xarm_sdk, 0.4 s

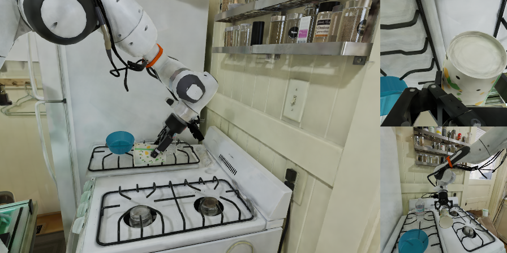R 497 176 109, -56 17 -81, -33 -94 3, 68. Camera 260 -556 470, 44 84 -32, 89 -45 6
arm.set_servo_cartesian([496.7, 175.8, 109.4, 177.8, 35.8, -20.4])
arm.set_gripper_position(668)

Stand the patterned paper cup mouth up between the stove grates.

arm.set_servo_cartesian([510.7, 160.3, 53.8, 180.2, 42.1, -10.7])
arm.set_gripper_position(661)
